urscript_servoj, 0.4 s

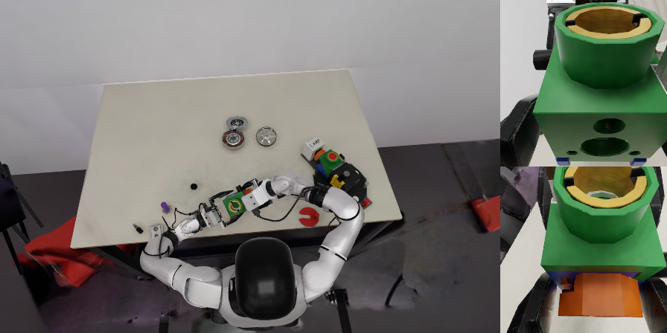R joints -99 -53 98 -1 45 -4 39, 294 24 150, 6 69 -72, 78 41 46, 63. L joints -44 60 -84 21 -39 -69 -5, 281 61 144, 40 -91 15, -77 -42 -48, 74. Camera -100 35 1049, 49 -3 -87, -5 -100 0
servoj([-1.7337, -0.9215, 1.7138, -0.0125, 0.7922, -0.0768, 0.6739]) # right
rq_move(60) # right
servoj([-0.7597, 1.0551, -1.4746, 0.3628, -0.6807, -1.2069, -0.0868]) # left
rq_move(26) # left

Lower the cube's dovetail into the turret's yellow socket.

servoj([-1.7342, -0.9209, 1.7138, -0.0125, 0.7941, -0.0766, 0.6735]) # right
rq_move(105) # right
servoj([-0.7134, 1.0859, -1.4874, 0.4218, -0.7318, -1.3122, -0.1519]) # left
rq_move(27) # left
